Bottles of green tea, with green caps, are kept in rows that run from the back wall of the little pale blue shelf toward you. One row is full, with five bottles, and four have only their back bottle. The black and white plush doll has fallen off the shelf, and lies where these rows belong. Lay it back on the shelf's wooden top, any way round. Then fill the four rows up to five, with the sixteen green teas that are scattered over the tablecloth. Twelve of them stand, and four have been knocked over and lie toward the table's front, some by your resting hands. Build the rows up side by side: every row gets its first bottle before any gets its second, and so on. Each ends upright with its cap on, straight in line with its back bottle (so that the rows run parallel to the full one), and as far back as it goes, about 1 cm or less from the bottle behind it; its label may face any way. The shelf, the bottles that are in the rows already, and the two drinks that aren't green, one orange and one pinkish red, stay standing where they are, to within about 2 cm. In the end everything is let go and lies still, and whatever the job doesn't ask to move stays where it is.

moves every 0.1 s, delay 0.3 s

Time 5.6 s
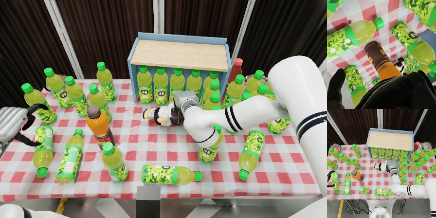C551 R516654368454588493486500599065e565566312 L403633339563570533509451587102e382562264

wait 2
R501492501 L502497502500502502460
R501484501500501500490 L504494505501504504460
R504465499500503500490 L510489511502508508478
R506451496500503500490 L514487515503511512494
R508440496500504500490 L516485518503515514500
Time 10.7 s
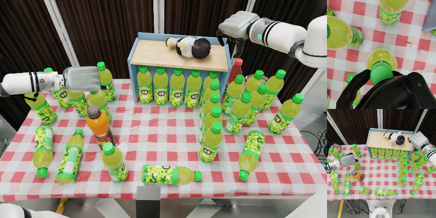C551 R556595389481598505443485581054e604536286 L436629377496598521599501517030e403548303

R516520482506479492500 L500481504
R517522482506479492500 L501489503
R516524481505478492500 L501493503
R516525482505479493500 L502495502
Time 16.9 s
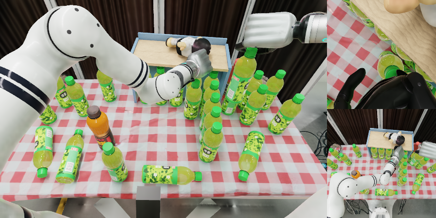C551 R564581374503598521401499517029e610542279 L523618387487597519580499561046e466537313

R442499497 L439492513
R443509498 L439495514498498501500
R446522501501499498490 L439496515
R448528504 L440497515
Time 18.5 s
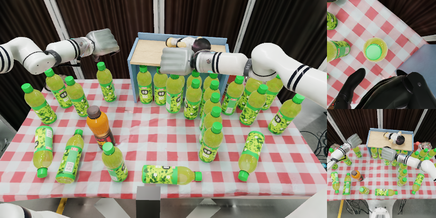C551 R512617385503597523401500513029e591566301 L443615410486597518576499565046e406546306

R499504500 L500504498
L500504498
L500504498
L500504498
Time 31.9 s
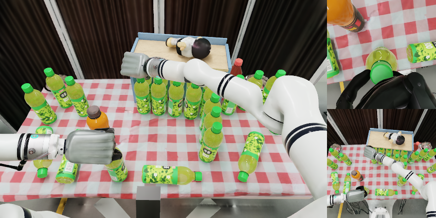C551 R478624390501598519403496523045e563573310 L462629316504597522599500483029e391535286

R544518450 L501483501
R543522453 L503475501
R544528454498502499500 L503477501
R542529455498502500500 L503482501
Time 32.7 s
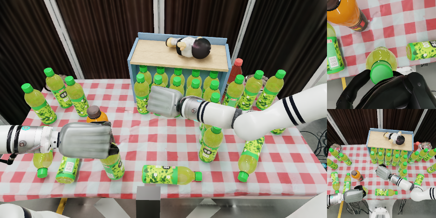C551 R505631353503598521402498522045e588552304 L461621316502598521599501484029e393527284

R541523451497507500500 L503496500
R543522452497507501500 L502498500
R547520456497508500500
R551519460498508499500
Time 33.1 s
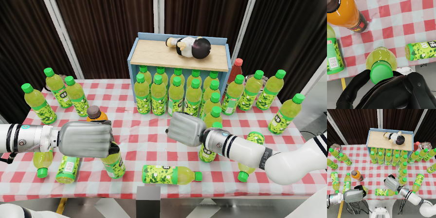C551 R522640335505598520404499528045e601559293 L462620316503598522599501483029e393526284

R554521468498508500500
R557525474498508499500
R553528482499507498500
R548531487499507498500
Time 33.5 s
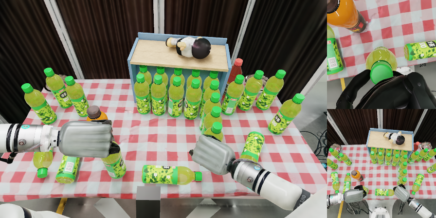C551 R541646319505598517408498539045e611564277 L462620316503598522599500483029e393526284

R532525492499504499500
R519518494499502499500
R507509496
R502505496
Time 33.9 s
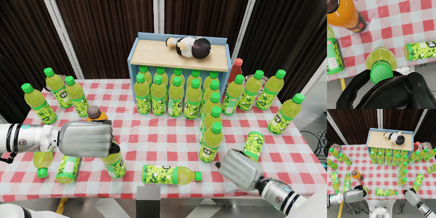C551 R561657313508598516413499549046e614567268 L462620316503598522599500483029e393526284

R500503496
R500503496
R500504496
R500504496
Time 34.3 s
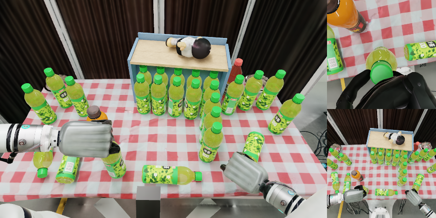C551 R564659313509598516414499550046e614568267 L462620316503598522599500483029e393526284

R500503497
R500502498
hold
hold
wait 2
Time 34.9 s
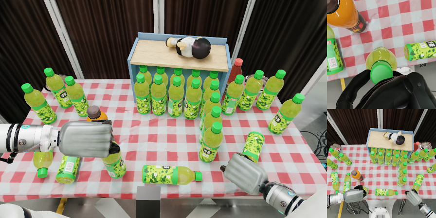C551 R564660312509598515413500550046e614569267 L462620316503598522599500483029e393526284

R504503500 L505497504
R509505499 L510495508500501500490
R514510500 L522493518
R516515501 L532494526500502500490
R512516503 L542494533501503500490
R507515503 L546495536501503500490
R503511503 L547496537500503500490
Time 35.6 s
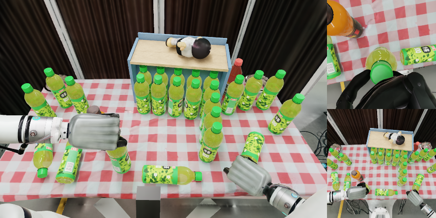C551 R569664312508599514414500550046e613570266 L468618321504598522598500482029e396526288

R502508503 L547497536500504500490
R500504502501500500460 L548500536501504500490
R499500501501500500460 L549502536501504500490
R499499501500500501477 L549506534500504500490
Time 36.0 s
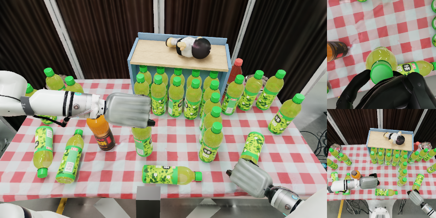C551 R572670313509599515414500550046e612575266 L487616336505598521598500478029e405529300

R500499501500500501476 L549509533501504501490
R500493502501500500476 L547513531500503501490
R500488502 L547514531500503500490
R502477505 L540514527501503500490
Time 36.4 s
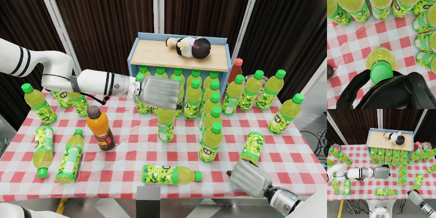C551 R572670313508599514414500550029e612576266 L506617352506597522597500474029e420535311

R504468508 L533512521
R507460514 L522510514
R509456517 L514508511
R511454521 L506505506
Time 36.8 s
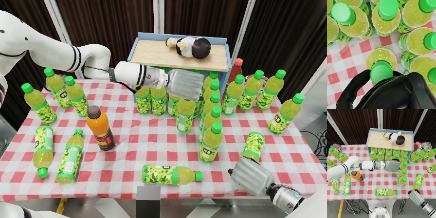C551 R572665313508599514414500551029e613570267 L524622365507597521596499471029e438545318

R512455521 L501502503
R512455522 L499500502
R511454522 L498500503
R510453520 L498500503
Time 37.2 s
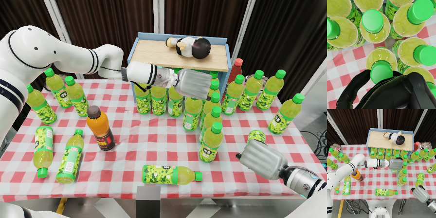C551 R576648319508599514414500551029e614553270 L530625368507597522595499470029e445550319

R509452518 L498500503
R506454514 L498500503
R503456510 L499499502
R501468506 L499499502
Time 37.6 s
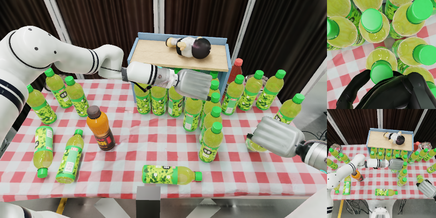C551 R580631326508599513414500551029e611535272 L530625368507597522595500470029e445550319

R500478504
R498488502
R498493503
R498496503
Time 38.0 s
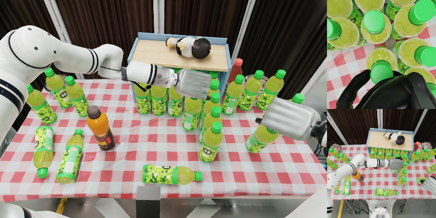C551 R582617329509599514414500551028e606522269 L529625368507597522595500470029e445550319

R499496503
R499496502
R499496502
R499497502
R499498502
R499498501
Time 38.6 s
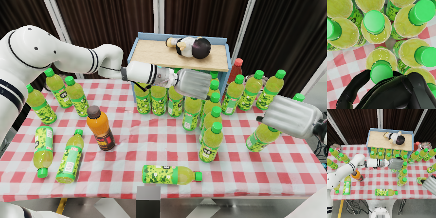C551 R582615329509599514414500551028e605520269 L529625368507597522595500470029e445550319

hold
hold
hold
hold
L501502501
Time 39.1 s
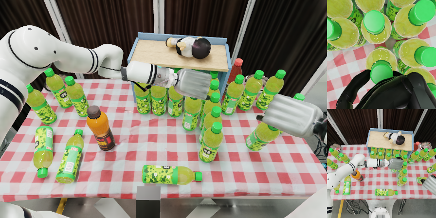C551 R582615330509598515414500551028e605520268 L529625368507597522595500470029e445550319

L501503503
R497494501499499500490 L502507504
R494488503 L503510504499501500490
R487474505499499499490 L503510501
R481463506498498500490 L502508499
R474452508499497500490 L501504499500501500528
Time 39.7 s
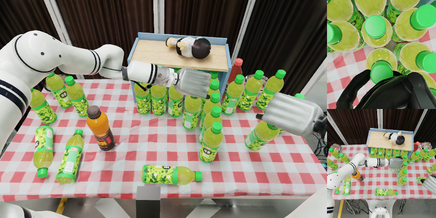C551 R580613330508599515413500550028e604518268 L529626371507597521596499471029e446552319

R473449508498497499490 L500502500500500500528
R470449508498496498490 L498495500500500500518
R470450509499496497490 L495490500500500501506
R465454510499496498490 L479479503500497501500
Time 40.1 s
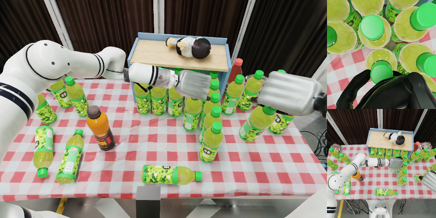C551 R571597332505599511412499548028e595506260 L530628371508597521595499470036e448555318

R462457511499496498490 L465472504500494501500
R456469515499496498490 L448475510501490501500
R453479520500496498490 L440482511501488501500
R451501521498497499490 L434493511499487502500
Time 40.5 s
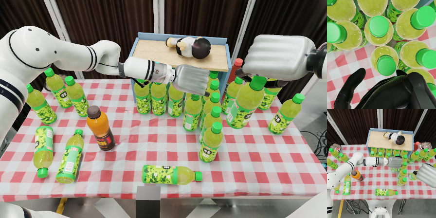C551 R555578334504600505410501543028e586498248 L526621371508598521596498472045e443548318

R451516523498497499490 L434497511499486501500
R457532522496497500490 L434502510500486501500
R461539521496497501490 L434505509499485501500
R468547521495499502490 L435505508499485501500
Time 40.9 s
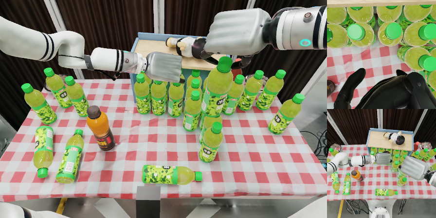C551 R535573341505600503407503537028e587500254 L503613375504597522599498487045e426537314

R470550521494499502490 L435504507499485501500
R475553522493499502490 L435504507499485501500
R478553523494498502490 L435503506499485501500
R486554526495498501490e489544542 L436503504499485501500
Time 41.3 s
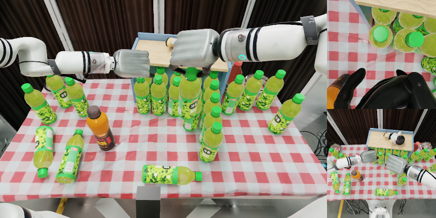C551 R519589350505600500405504531028e590510278 L477613379500597523600499508045e413534307

R491555528496498500490e480538537 L435504503499486501500
R496547527 L435506503499487501500
R498539523498499500490 L435507504499487501500
R500527516 L441512505499489501500
